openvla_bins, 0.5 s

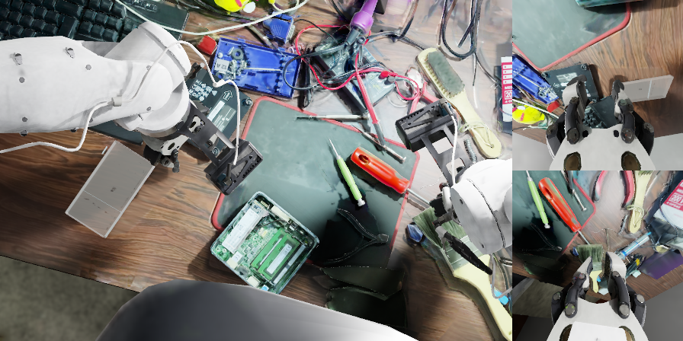R 269 27 923, 6 -2 100, 89 -45 -6, 21. L -98 -30 971, 13 30 95, -68 72 -14, 42. Camera 1008, 0 -19 -98

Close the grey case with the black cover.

128 128 128 128 128 128 46 100 91 138 128 128 131 51
